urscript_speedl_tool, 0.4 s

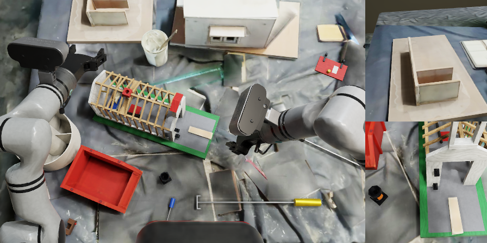R 116 764 219, -38 91 14, 36 1 93, 29. L -233 691 410, 11 58 81, 99 1 -15, 64. Camera 853, -1 95 32, 100 1 0

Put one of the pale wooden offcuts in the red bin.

speedl(in_tool([0.031, 0.008, 0.011, -0.03, -0.03, 0.04]), a=5) # right
rq_move(138) # right
speedl(in_tool([0.000, 0.000, 0.000, 0.00, 0.00, 0.00]), a=5) # left
rq_move(0) # left
